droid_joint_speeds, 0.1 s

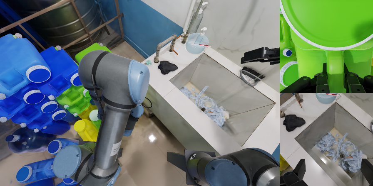R joints -72 -54 -113 -77 82 15, 373 -363 405, 46 0 -89, 0 -100 0, 88. L joints -109 -139 -143 32 125 30, 386 194 -116, 44 46 -77, -54 -55 -64, 23. Camera 74 -3 753, 41 7 -91, 8 -100 -4

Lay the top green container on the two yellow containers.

[0.00, 0.00, 0.00, 0.00, 0.00, 0.00, 0.00, -0.23, -0.33, 0.09, 0.23, 0.27, -0.22, 1.00]
